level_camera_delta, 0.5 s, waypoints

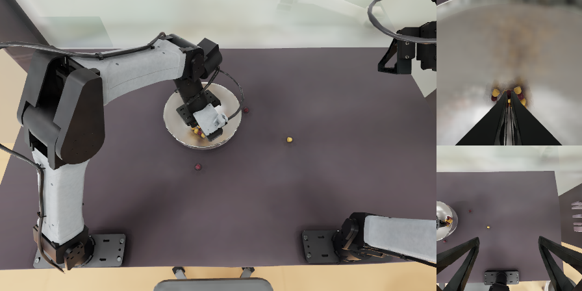R 349 306 318, -1 88 47, 100 0 2, 98. L -26 570 345, 24 96 -14, -82 12 -56, 8. Camera 617, 1 89 45, 100 -1 0

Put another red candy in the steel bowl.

R500500500500500500500 L497485493504503502522
